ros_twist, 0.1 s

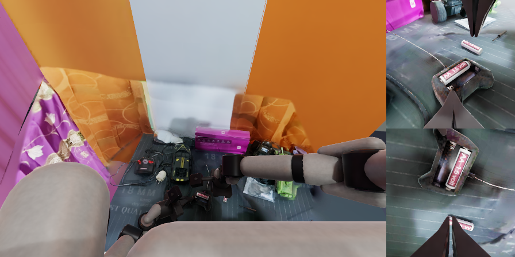R 390 -28 72, 0 9 -100, 100 0 0, 3. L 378 72 38, 43 -85 -29, -89 -45 -2, 0. Base. Camera 64 60 771, 69 0 -72, 0 -100 0

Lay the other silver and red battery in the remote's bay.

right_twist: {linear: {x: 0.010, y: -0.067, z: 0.025}, angular: {x: 0.00, y: -0.03, z: 0.67}}
right_gripper: {position: 0.025}
left_twist: {linear: {x: 0.000, y: 0.000, z: 0.000}, angular: {x: 0.00, y: 0.00, z: 0.00}}
left_gripper: {position: 0.000}
cmd_vel: {linear: {x: 0.000, y: 0.000}, angular: {z: 0.00}}
